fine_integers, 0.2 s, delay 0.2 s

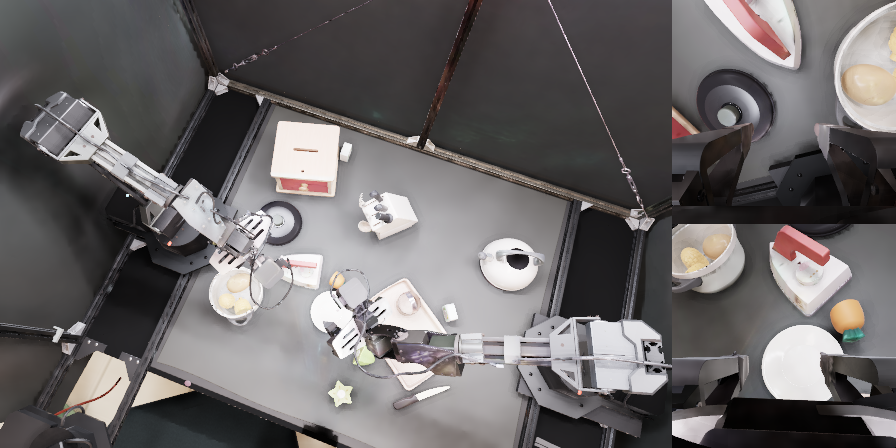R -78 55 92, 17 65 -74, 85 -48 -23, 56. L 3 282 107, 15 -3 -99, -89 42 -15, 50. Camera -175 27 1064, 29 10 -95, 34 -94 1
-7828,5469,9183,-22335,-11745,-6494,5583,317,28207,10674,-16247,25555,-1678,5043

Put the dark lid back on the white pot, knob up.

-7917,5450,9131,-22330,-11770,-6486,5593,6019,27561,10187,-26630,16566,-2038,4938
